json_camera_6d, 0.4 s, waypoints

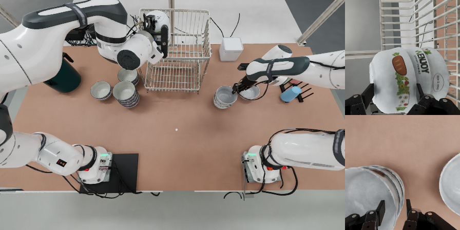R 436 -157 921, -19 39 90, 96 -11 25, 39. L -87 -426 672, 15 -71 69, -5 69 72, 73. Camera 936, -2 -36 -93
{"right": {"position": [0.436, -0.157, 0.921], "rotation": [-0.199, -0.915, 0.351, 0.962, -0.113, 0.250], "gripper": 0.039}, "left": {"position": [-0.087, -0.426, 0.672], "rotation": [0.987, 0.147, -0.068, -0.053, 0.691, 0.721], "gripper": 0.073}}

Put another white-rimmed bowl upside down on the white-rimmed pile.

{"right": {"position": [0.437, -0.156, 0.922], "rotation": [-0.195, -0.917, 0.347, 0.961, -0.108, 0.254], "gripper": 0.000}, "left": {"position": [-0.087, -0.426, 0.671], "rotation": [0.988, 0.141, -0.069, -0.050, 0.700, 0.713], "gripper": 0.090}}
